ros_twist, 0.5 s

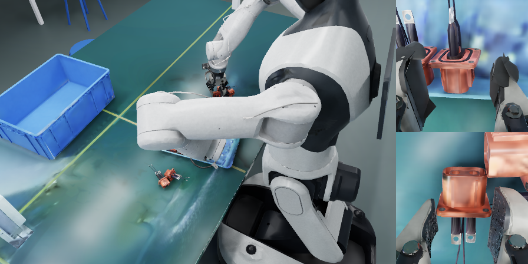R 398 -247 33, 1 -2 -100, -75 -66 1, 40. L 272 108 45, 25 -46 -85, -97 -14 -21, 46. Camera -48 752 980, 32 -58 -75, -88 -48 0

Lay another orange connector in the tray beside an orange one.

right_twist: {linear: {x: 0.001, y: 0.001, z: 0.040}, angular: {x: 0.00, y: 0.00, z: 0.00}}
right_gripper: {position: 0.025}
left_twist: {linear: {x: 0.001, y: -0.001, z: 0.032}, angular: {x: 0.00, y: 0.00, z: 0.00}}
left_gripper: {position: 0.045}
